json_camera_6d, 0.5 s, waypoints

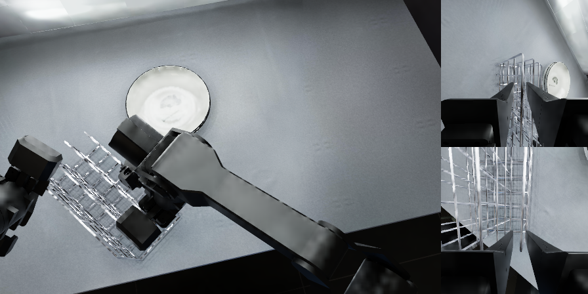R -97 103 680, -25 36 90, 62 -65 44, 17. L -296 57 626, 3 -24 97, 54 -81 -22, 17. Camera 753, 0 -36 -93
{"right": {"position": [-0.097, 0.103, 0.680], "rotation": [-0.742, -0.667, 0.067, 0.623, -0.650, 0.435], "gripper": 0.017}, "left": {"position": [-0.296, 0.057, 0.626], "rotation": [-0.838, -0.535, -0.105, 0.545, -0.808, -0.223], "gripper": 0.017}}

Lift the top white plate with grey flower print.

{"right": {"position": [-0.081, 0.089, 0.636], "rotation": [-0.714, -0.696, 0.073, 0.653, -0.624, 0.429], "gripper": 0.024}, "left": {"position": [-0.296, 0.069, 0.578], "rotation": [-0.838, -0.535, -0.112, 0.546, -0.809, -0.219], "gripper": 0.024}}
